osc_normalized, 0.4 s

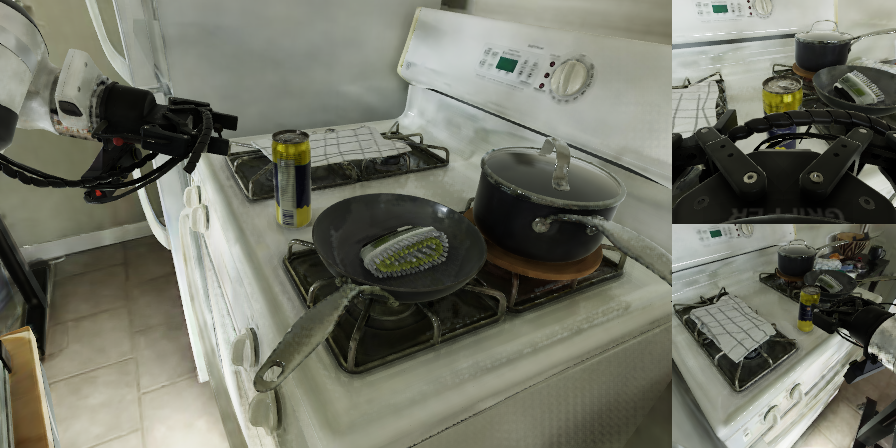R 448 159 148, 84 -51 -20, -52 -85 -2, 89. Camera 234 -372 351, 51 68 -53, 81 -59 3

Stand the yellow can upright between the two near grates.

done
